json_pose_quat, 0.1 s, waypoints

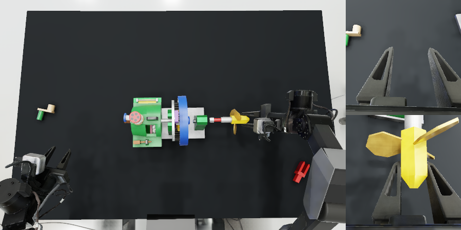R 415 -230 96, 16 77 -62, 96 2 27, 26. L 309 326 195, 79 -13 -60, -18 -98 -3, 39. Camera 325 3 853, 14 0 -99, 0 -100 0
{"right": {"position": [0.415, -0.230, 0.096], "rotation": [0.213, -0.587, -0.681, -0.382], "gripper": 0.026}, "left": {"position": [0.309, 0.326, 0.195], "rotation": [0.028, 0.889, -0.090, 0.449], "gripper": 0.039}}

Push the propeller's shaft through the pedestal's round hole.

{"right": {"position": [0.414, -0.229, 0.096], "rotation": [0.215, -0.587, -0.680, -0.383], "gripper": 0.000}, "left": {"position": [0.304, 0.330, 0.194], "rotation": [0.023, 0.889, -0.088, 0.449]}}
